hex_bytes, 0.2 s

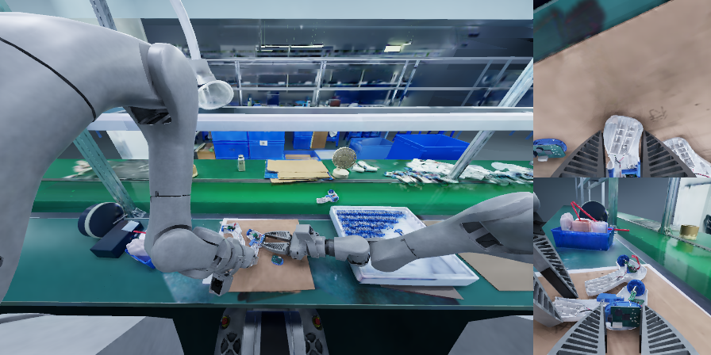R 0 579 400, -90 30 32, 32 -6 95, 40. L -61 590 333, 22 86 46, -92 2 39, 41. Base. Camera 617, 0 55 84, 100 0 0

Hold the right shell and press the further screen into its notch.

7E87E98127E97F7825B71800800800800800800B54800800800
